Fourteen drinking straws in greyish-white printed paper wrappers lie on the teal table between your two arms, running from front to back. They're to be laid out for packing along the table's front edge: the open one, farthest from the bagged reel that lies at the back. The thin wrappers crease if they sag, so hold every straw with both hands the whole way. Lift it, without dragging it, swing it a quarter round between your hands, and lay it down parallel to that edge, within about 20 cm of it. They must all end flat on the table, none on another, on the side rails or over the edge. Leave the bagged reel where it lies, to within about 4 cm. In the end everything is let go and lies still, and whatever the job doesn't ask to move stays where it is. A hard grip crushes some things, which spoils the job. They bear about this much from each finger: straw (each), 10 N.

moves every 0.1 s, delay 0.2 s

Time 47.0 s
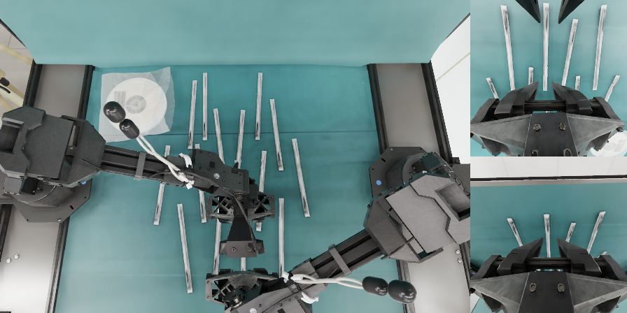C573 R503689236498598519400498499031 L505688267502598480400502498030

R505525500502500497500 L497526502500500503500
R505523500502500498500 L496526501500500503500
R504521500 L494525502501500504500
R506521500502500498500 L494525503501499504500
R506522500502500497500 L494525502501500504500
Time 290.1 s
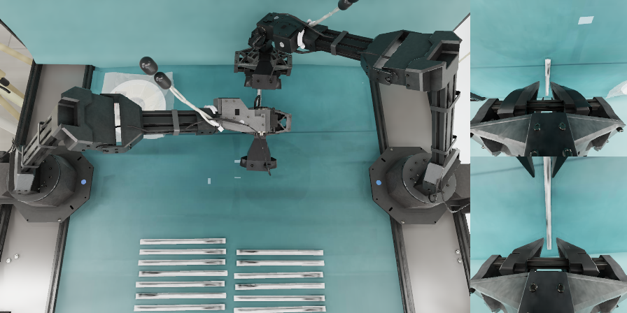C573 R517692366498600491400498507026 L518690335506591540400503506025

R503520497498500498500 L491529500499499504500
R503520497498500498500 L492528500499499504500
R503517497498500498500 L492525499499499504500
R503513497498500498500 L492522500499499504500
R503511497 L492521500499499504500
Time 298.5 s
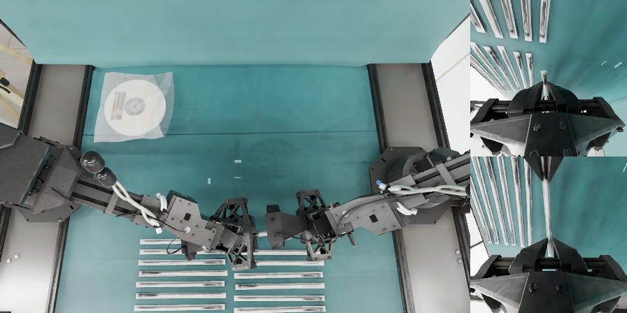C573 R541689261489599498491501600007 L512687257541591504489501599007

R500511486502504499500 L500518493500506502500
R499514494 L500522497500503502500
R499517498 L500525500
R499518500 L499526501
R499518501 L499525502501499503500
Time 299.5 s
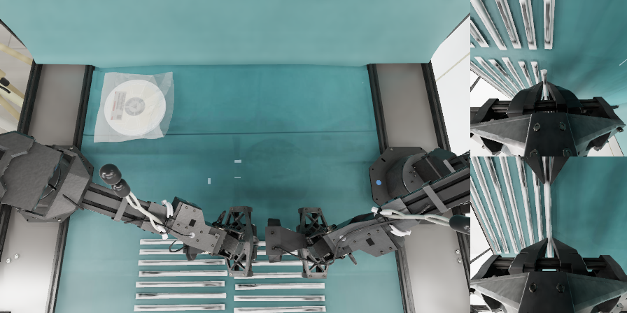C573 R541695253488599499501501600007 L513693252541591499500501600007

R502511504 L499518504
R501510504 L499516504
R502508503 L499512503
R503506503 L500507503
R503504502 L500504503
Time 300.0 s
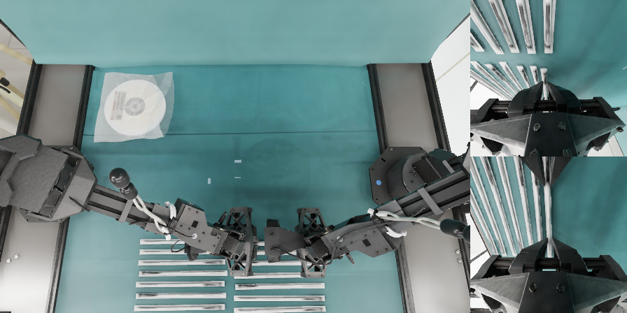C573 R540697254488599500500500600006 L513696253541591500500500600007

R502502501 L499502502
R502501501
R502501501
R502501500
L498502500
hold
R502501499
hold
R501500499500499500515 L499500499500500500515
R501500500500500500515 L499500499500500500515
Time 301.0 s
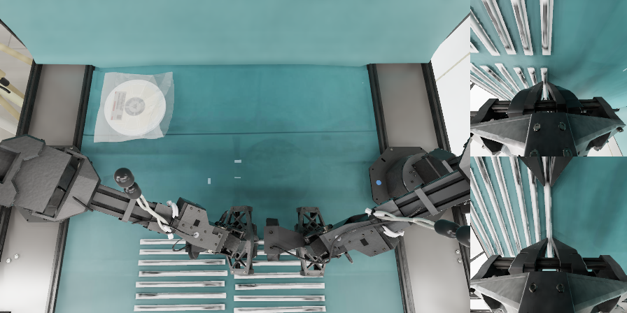C573 R541698254489599500501500600006 L513697253540592500499500600007

R501500500500500500509 L499501499500500500509
R500500499
hold
L499501499
R499488499 L498491499
R499477499 L498480499
R496459495499500500500 L494459496500501504500
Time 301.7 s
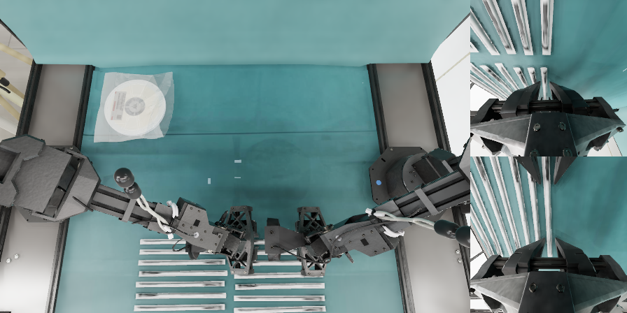C573 R541698255490600501501499600020 L513697253540592500499500600020

R492446491499500500500 L490441492500501507500
R489443486498499499530 L483433486499501508531
R489446483499499499530 L475435480498501508531
R486451480499500499518 L468442476498501508518
R486454477499500499500 L464445473498501508500
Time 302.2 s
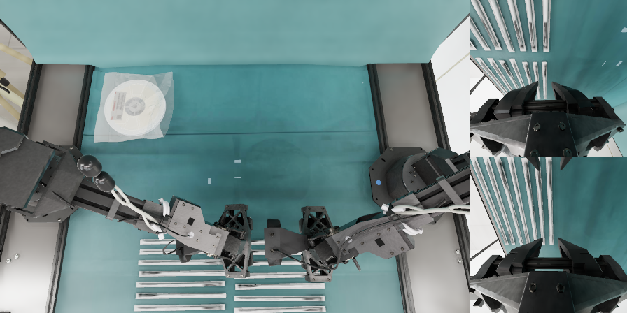C573 R540680252494600501500499600048 L505682252526597502498498600048

R486462477 L464455476499501507500
R487469479498500499500 L466461478498500506500
R489477482 L471468481498500505500
R488480482 L469472481498500504500
R488483481500500499500 L468475481499500504500
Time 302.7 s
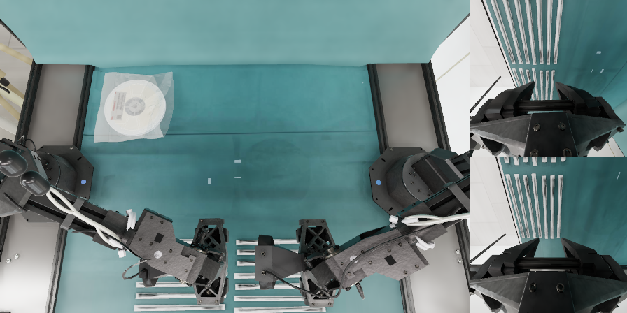C573 R536666244498600501500499600050 L489668243512599502499499600050

R488484481 L468479481499501504500
R491488487 L477485486499501503500
R492490489 L480489490499501503500
R492492490498501501500 L482491491
R492493489 L482491492499500502500
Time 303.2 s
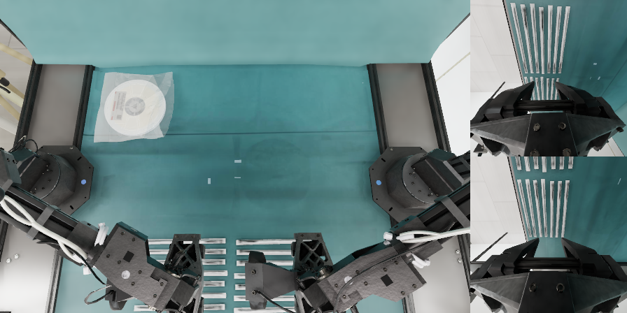C573 R533662238500600501499499600050 L479662236507600501499499600050

R493493490 L484490491
R494492491499500500500 L485492492499500502500
R495493492 L488492494
R494494494 L489493494
R494493493 L490492494499500501500
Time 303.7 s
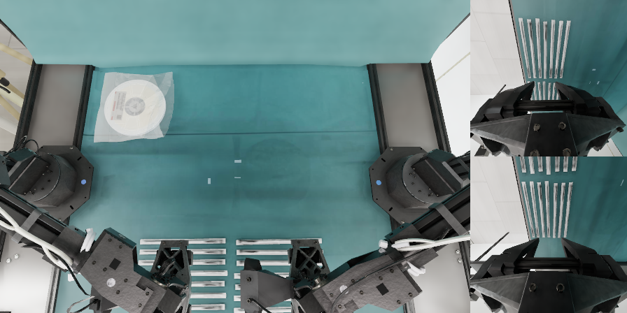C573 R532661235501600501500499600050 L473661234503600501499499600050

R495493494 L490493495
R495493494 L491493495
R496494495 L494493496
R496494496 L496494498
R496494496 L497494499
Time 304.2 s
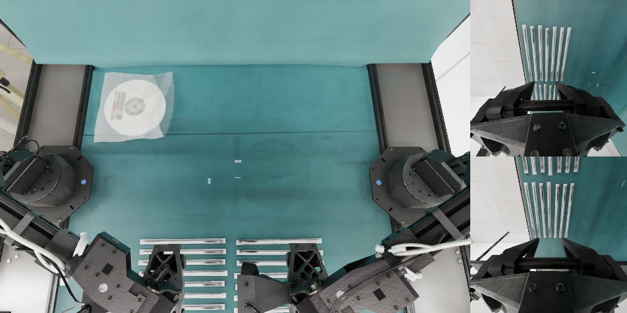C573 R531660234501600501499499600050 L470661232502600501498499600050

R496494497 L497494498
R497495497 L497496498
R497494498 L498498499
R497495497 L499498499
R498497499
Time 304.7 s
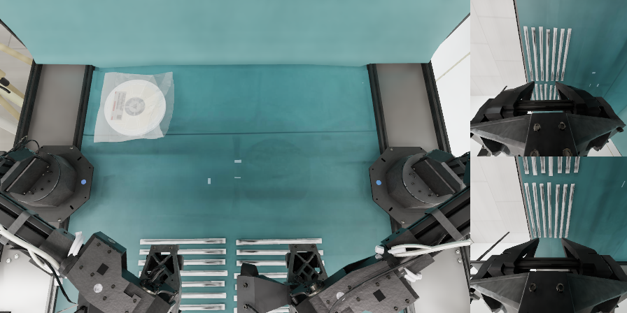C573 R531660234501600501500499600050 L469659232502600501499499600050

R499498500
hold
hold
hold
hold
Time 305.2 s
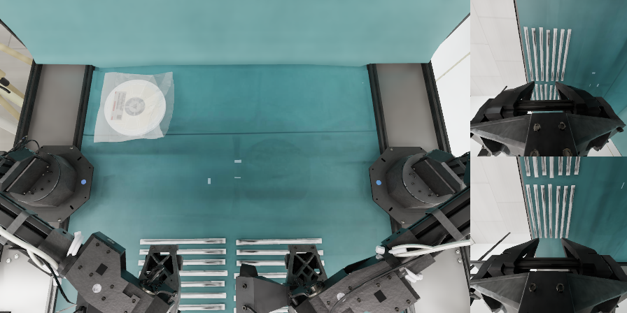C573 R530659233500600500500500600050 L469659231502600501499499600050

hold
hold
hold
hold
hold
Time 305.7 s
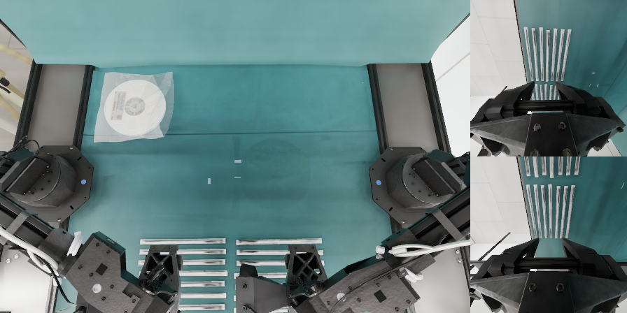C573 R530659233500600500500500600050 L469659232502600501499499600050

hold
hold
hold
hold
hold
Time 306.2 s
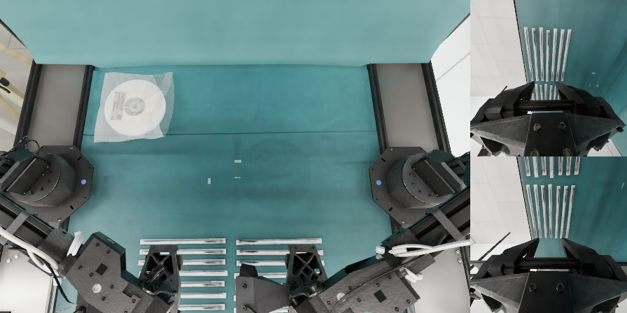C573 R530659233500600500500500600050 L469659232502600501499499600050

done
